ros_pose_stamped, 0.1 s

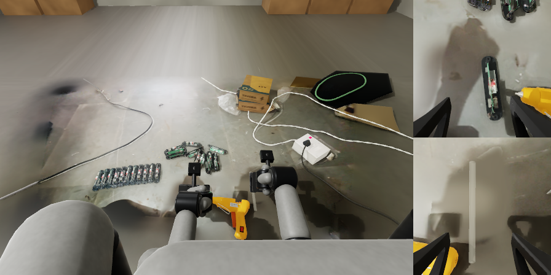R 474 -150 104, 47 -4 -88, -4 -100 2, 63. L 450 102 85, 59 1 -81, -1 -100 -2, 60. Base. Camera 65 58 775, 70 0 -72, 0 -100 0
right_pose: {position: {x: 0.4740, y: -0.1495, z: 0.1043}, orientation: {x: 0.969, y: -0.020, z: 0.245, w: 0.014}}
right_gripper: {position: 0.0628}
left_pose: {position: {x: 0.4505, y: 0.1016, z: 0.0848}, orientation: {x: -0.950, y: 0.009, z: -0.312, w: 0.009}}
left_gripper: {position: 0.0601}
base: {forward: 0.0000, left: 0.0000, turn_left: 0.000}

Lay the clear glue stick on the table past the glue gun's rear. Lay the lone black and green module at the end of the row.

right_pose: {position: {x: 0.4701, y: -0.1425, z: 0.1027}, orientation: {x: 0.970, y: -0.021, z: 0.241, w: 0.009}}
right_gripper: {position: 0.0629}
left_pose: {position: {x: 0.4476, y: 0.0942, z: 0.0850}, orientation: {x: -0.951, y: 0.005, z: -0.309, w: 0.003}}
left_gripper: {position: 0.0600}
base: {forward: -0.0003, left: 0.0000, turn_left: 0.000}
